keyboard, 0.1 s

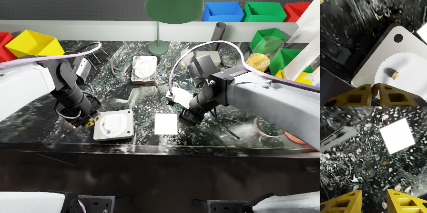R 83 486 237, -31 94 12, 40 1 92, 25. L -233 472 213, 0 100 -2, 73 2 68, 7. Camera 559, -1 87 49, 100 1 0

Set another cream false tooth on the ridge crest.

R> d9 f6 w1 L> d6 f2 s2 x6
